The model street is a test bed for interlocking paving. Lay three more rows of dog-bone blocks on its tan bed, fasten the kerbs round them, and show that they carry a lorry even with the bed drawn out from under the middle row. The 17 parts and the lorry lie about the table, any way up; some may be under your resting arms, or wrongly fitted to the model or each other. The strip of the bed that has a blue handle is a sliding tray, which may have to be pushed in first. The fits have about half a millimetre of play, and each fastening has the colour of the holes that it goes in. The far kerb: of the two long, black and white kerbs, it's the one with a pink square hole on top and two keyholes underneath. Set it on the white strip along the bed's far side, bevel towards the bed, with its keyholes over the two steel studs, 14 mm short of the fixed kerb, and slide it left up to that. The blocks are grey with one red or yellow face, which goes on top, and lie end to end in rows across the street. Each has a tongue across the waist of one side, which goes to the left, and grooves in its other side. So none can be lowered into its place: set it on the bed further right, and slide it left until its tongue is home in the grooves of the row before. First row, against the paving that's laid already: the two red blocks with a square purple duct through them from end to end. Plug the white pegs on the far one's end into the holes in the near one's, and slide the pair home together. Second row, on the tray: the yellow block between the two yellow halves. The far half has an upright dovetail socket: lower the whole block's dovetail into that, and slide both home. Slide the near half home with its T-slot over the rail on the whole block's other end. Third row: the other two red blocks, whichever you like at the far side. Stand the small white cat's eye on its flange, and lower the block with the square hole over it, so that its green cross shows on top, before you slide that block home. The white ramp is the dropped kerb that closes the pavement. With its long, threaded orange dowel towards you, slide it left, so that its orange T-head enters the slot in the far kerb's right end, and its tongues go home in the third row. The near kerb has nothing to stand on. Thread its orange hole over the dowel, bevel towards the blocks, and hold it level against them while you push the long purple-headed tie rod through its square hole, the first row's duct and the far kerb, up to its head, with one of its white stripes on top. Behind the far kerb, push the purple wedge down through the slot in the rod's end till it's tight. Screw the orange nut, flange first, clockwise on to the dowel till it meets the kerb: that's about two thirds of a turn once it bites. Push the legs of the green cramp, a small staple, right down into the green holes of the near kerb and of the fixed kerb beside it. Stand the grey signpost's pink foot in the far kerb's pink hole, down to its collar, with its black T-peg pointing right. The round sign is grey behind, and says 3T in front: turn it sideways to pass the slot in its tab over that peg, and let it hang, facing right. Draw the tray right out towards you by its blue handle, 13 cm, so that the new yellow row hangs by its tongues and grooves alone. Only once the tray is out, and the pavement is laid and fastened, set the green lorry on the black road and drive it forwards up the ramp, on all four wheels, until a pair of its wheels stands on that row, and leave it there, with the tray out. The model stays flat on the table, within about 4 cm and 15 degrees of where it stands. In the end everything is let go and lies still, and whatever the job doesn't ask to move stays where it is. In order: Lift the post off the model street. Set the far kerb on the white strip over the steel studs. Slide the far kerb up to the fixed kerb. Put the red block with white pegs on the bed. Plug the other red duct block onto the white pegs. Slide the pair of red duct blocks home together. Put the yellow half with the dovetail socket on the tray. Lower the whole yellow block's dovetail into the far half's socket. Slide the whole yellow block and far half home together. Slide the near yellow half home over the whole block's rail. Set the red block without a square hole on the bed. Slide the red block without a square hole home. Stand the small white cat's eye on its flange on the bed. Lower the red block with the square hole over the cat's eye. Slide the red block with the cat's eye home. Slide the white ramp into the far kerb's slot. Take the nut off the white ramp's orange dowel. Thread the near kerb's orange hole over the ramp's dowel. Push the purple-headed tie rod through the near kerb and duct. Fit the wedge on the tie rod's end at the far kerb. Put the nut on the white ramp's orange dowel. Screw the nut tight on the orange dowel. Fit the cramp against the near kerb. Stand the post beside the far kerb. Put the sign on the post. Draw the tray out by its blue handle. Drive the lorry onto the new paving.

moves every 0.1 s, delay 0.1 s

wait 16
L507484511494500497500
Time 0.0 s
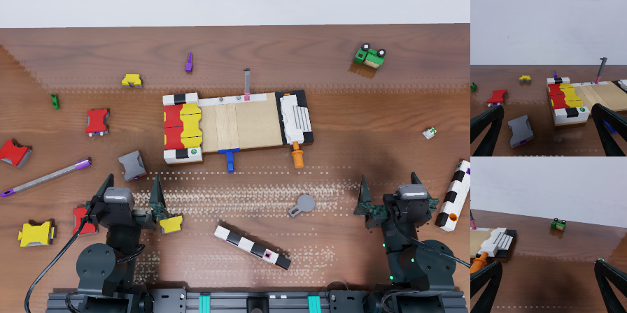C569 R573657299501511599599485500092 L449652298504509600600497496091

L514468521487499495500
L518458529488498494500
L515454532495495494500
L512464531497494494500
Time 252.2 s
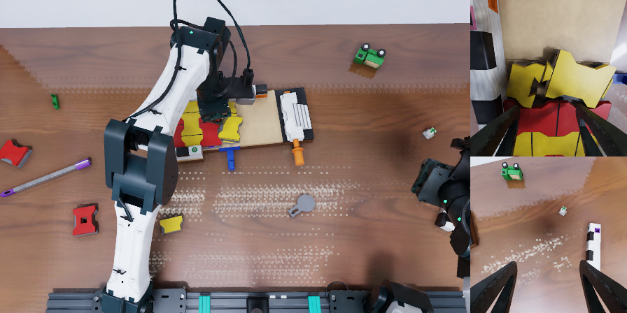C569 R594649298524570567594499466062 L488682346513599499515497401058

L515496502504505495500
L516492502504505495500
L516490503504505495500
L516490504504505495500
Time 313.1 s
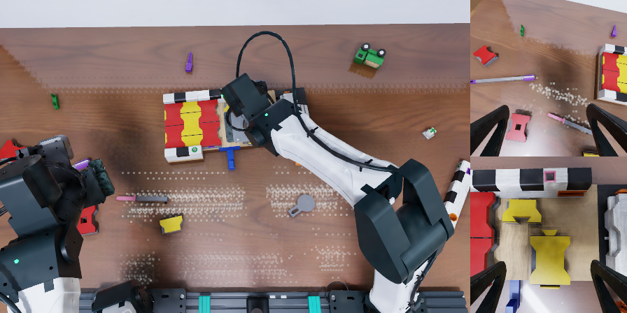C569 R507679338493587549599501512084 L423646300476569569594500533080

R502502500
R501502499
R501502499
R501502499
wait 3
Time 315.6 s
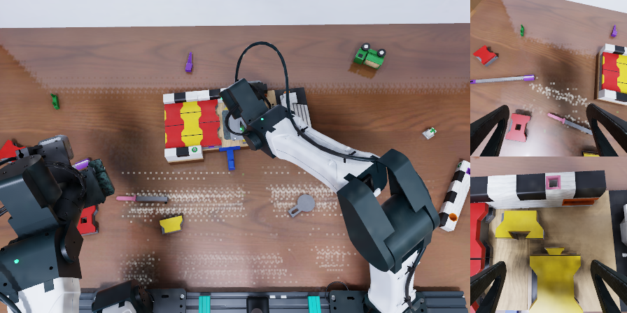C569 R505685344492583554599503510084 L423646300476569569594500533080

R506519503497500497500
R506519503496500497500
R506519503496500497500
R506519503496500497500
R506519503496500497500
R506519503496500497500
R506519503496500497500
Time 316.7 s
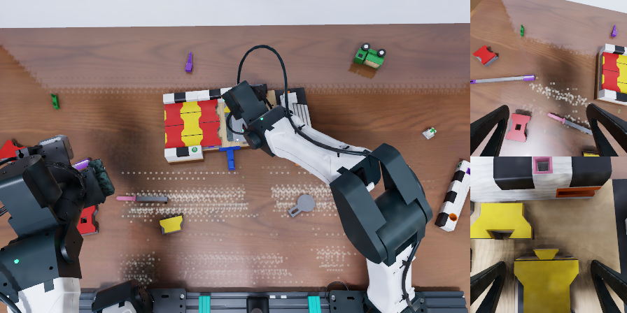C569 R507690344495585552600501509084 L423646300476569569594500533080

R498498502
R498498502
R498498502
R498498502
R498498502
R498498502
R497498501
R498499501
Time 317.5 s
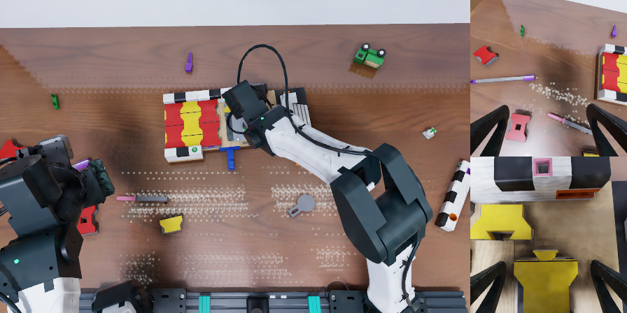C569 R507690344494585552600501509084 L423646300476569569594500533080

hold
hold
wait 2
R499500500500500500460
R499500500500500500460
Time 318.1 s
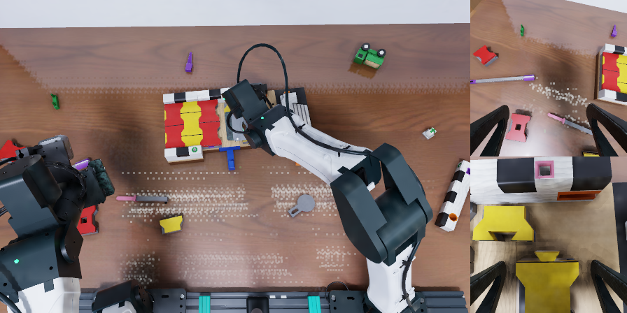C569 R507690345494585552600501510074 L423646300476569569594500533080

R499500500500500500460
R499500499500500500460
R500500499500500500460
R500500499500500500460
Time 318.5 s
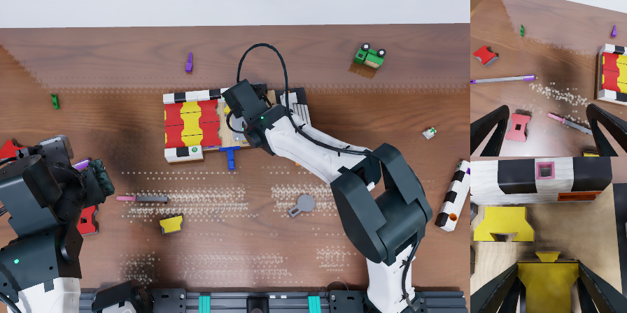C569 R507690345494585552600501510052 L423646300476569569594500533080

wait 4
R491500498
R484500497
R484499498500500500490
R482499496
R483499497
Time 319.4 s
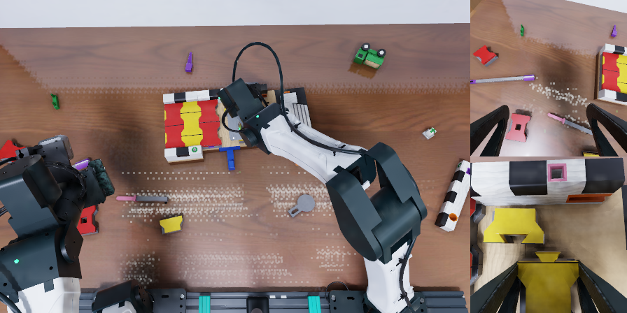C569 R504690345493585552599501511052 L423646300476569569594500533080

R485499498501500500490
R487498498
R490498498
R491498500
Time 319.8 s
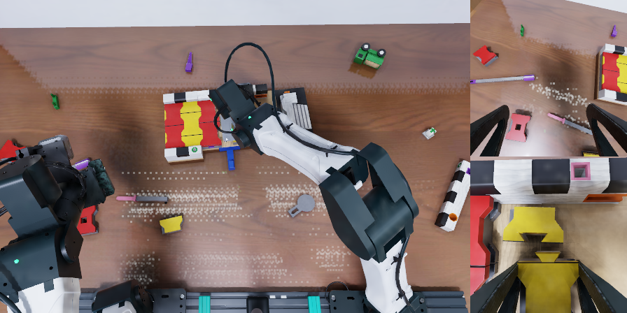C569 R500690344492586551599502512052 L423646300476569569594500533080

R491498503
R490498504
R492498503
R494498500
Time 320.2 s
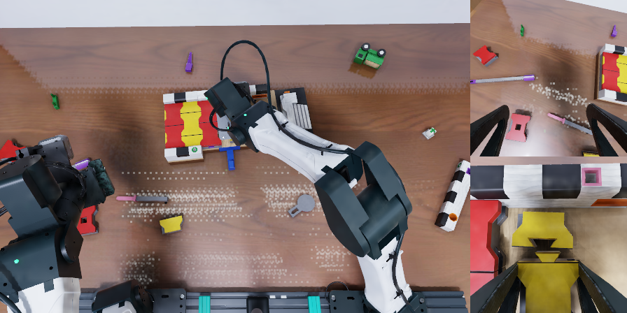C569 R498690346492586551599502513052 L423646300476569569594500533080

R497499499
R497499499
R497498499
R497498499
R497499499
R497498499
R497498499
R497499499
R497499499
R497498499
R497499499
R497498499
R497498499
R497499499
R497499499
R497499499
R497498499
R497498499
R498499499
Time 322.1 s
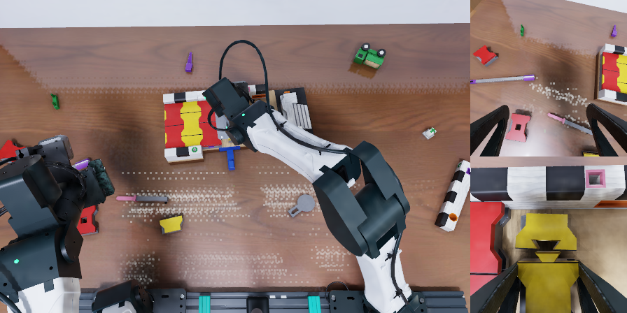C569 R498690346492586551599502512052 L423646300476569569594500533080

R498498500
hold
R499498500
R500498504
R501499507
R501498507
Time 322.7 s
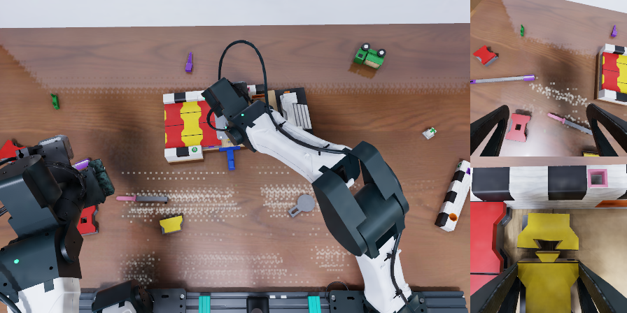C569 R497690346492585551599502512052 L423646300476569569594500533080

R502499508
R501499509
R501499508
R503499508
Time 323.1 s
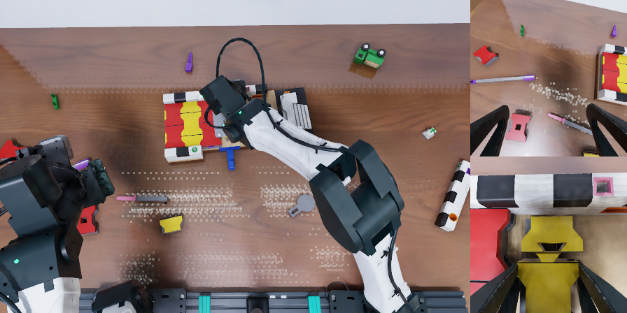C569 R496690347492585552599502512052 L423646300476569569594500533080

R504498510
R504498509
R504499507
R503499504
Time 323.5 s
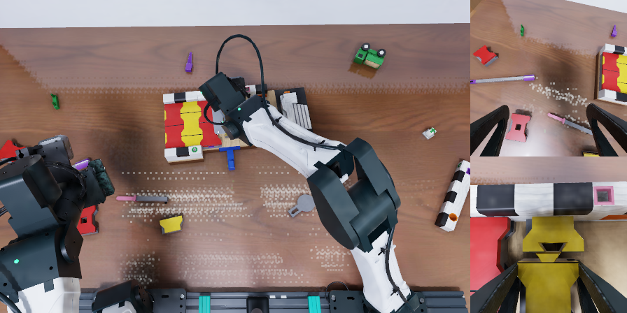C569 R496690349492585552599502512052 L423646300476569569594500533080

R503499503
R503499503
R503499503
R503499503
R503499503
R503499503
R503499503
R503499503
R503499503
R503499503
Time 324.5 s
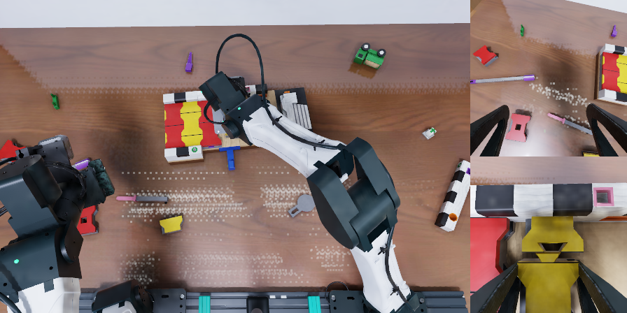C569 R496690349492585552599502512052 L423646300476569569594500533080

R502499503
R502499503
R502499502
R502499502
R502499502
R502499502
R502499502
R502499502
R502496497
R502494491
R502487491
R503480491
R504473493
R503466495
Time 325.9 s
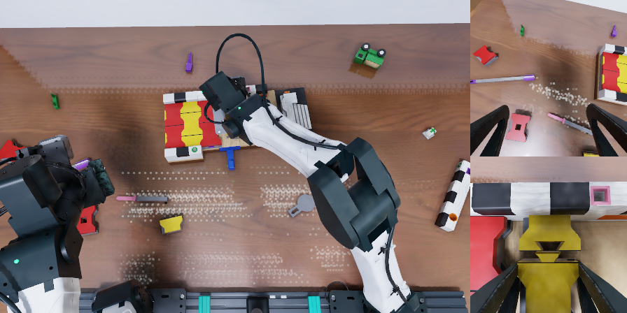C569 R497690349494586551599500512052 L423646300476569569594500533080

R498467501502500502490
R493469505504499504490
R491472504504499504490
R492479499503498503490
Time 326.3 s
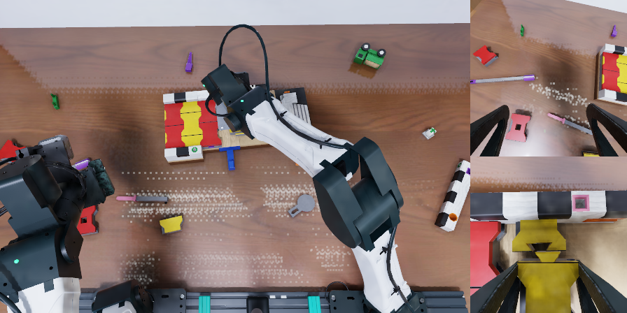C569 R499686350496587550599499510052 L423646300476569569594500533080

R492480499503498503490
R492482498503498503490
R492482498503498503490
R493482498503499503490
R492482498503499503490
R493482498503499503490
R492482498503499503490
R493482498503499503490
R492482498503499503490
R492482498503499503490
R492482498503499503490
R493482498503499503490
R488473496504498505490
R484466494505497506490
R484466494505497506490
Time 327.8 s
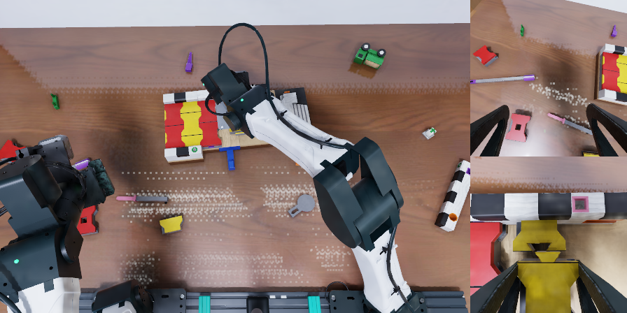C569 R499686350496587550599499511052 L423646300476569569594500533080

R486468495505498506490
R487473495504498505490
R488478495503498504490
R490483495502498503490
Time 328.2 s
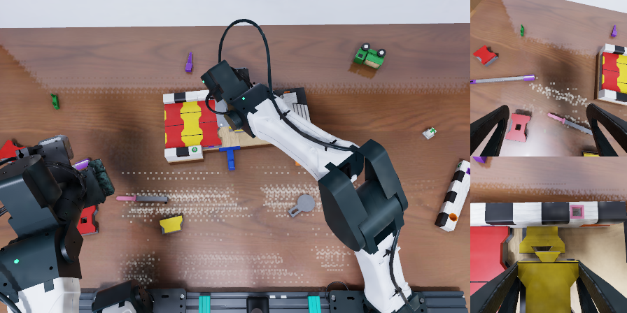C569 R499682350494586551599500511052 L423646300476569569594500533080

R491486496502498503490
R493489496501499502490
R494492496
R496495497
R497498497500499501490
R496498496
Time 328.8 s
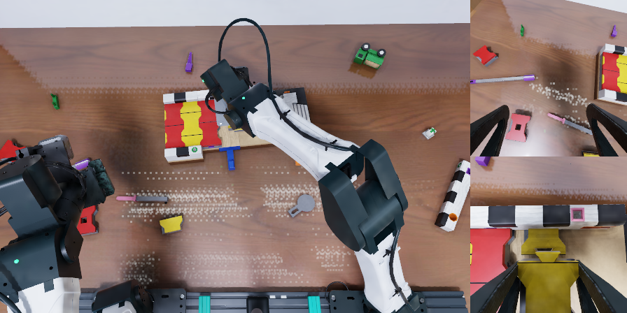C569 R498682351494585552599501511052 L423646300476569569594500533080

R496498495
R496498495
R496498495
R496498495
R496498495
R496498495
R496498495
R497498496
R498498497
R498498497
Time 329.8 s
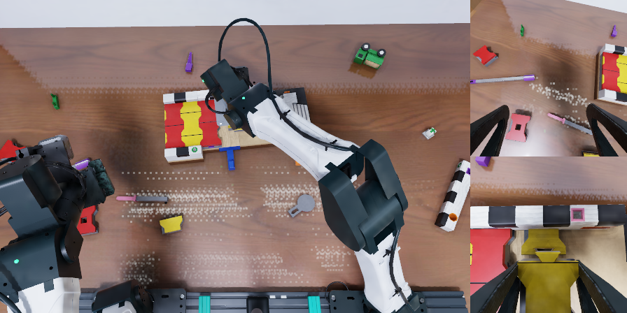C569 R498682350494585552599501511052 L423646300476569569594500533080

R498498497
R498498497
R498498497
R498498497
R498498497
R498498497
R498498497
R498498497
R499498498
R500499498
hold
R501502499
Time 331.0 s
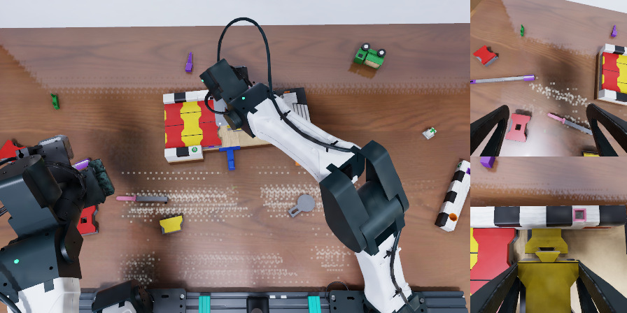C569 R497681350493585552599501511052 L423646300476569569594500533080

R501503499
R501503499
R499504499
R497506498
R496507499
R496509501
R498508502
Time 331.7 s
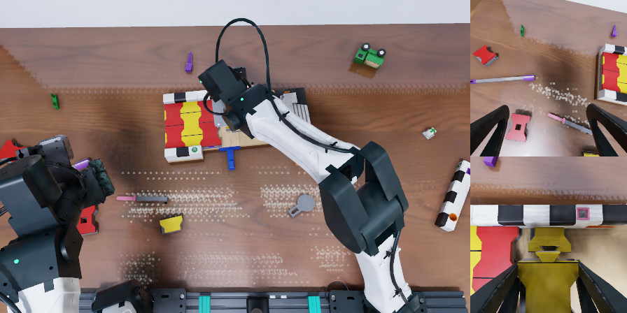C569 R497681349492585552599501512052 L423646300476569569594500533080

R499508503
R499508503
R499508503
R499508503
R499508503
R499508503
R499508503
R499508503
R499508503
R499508502
R500507501
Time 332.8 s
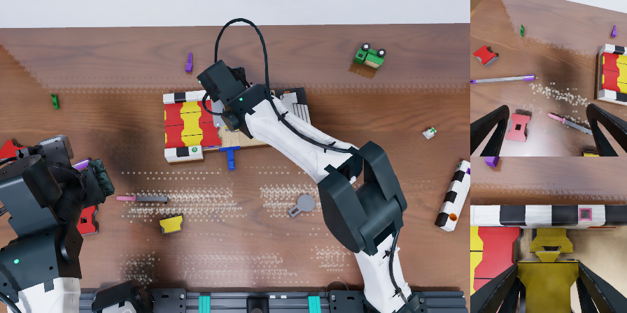C569 R496681350492585552599501512052 L423646300476569569594500533080

R500504501
hold
hold
hold
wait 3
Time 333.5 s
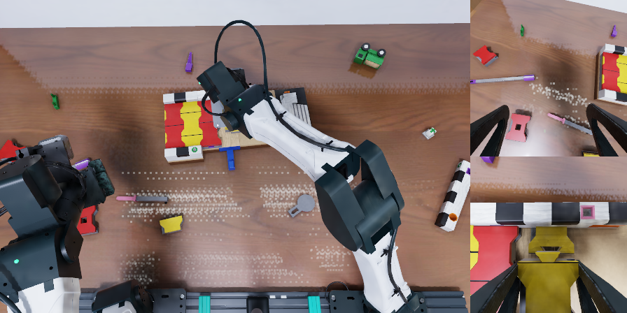C569 R496683350493585552599501512052 L423646300476569569594500533080

hold
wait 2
R501500501
R502501502500501500490
R503503502
